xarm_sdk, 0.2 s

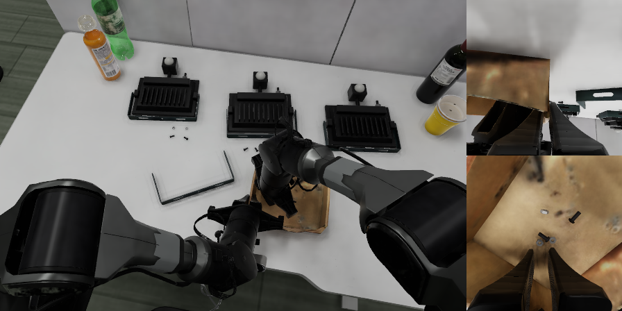R 273 -62 19, 0 0 -100, -78 -63 0, 15. L 241 -20 50, 73 -4 -68, -2 100 -8, 6. Camera 13 -28 705, 45 9 -89, 19 -98 0
right.set_servo_cartesian([272.9, -61.9, 19.0, -179.9, -0.3, -50.9])
right.set_gripper_position(125)
left.set_servo_cartesian([240.5, -19.9, 50.3, -173.1, 46.6, -174.1])
left.set_gripper_position(52)

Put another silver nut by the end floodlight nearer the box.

right.set_servo_cartesian([276.0, -64.7, 17.8, -179.8, -0.3, -51.7])
right.set_gripper_position(122)
left.set_servo_cartesian([240.5, -19.7, 50.3, -173.1, 46.6, -174.1])
left.set_gripper_position(28)
